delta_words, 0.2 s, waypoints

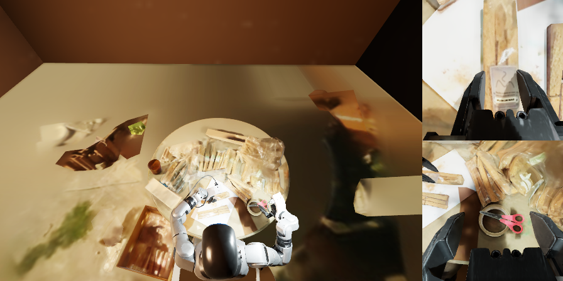R 320 914 316, -35 60 72, 91 3 41, 84. L 47 1078 403, 52 84 17, 31 0 -95, 38. Camera 1100, 2 77 63, 100 -2 0

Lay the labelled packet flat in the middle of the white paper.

R right 0 L right 0 tipaway 0 close 12
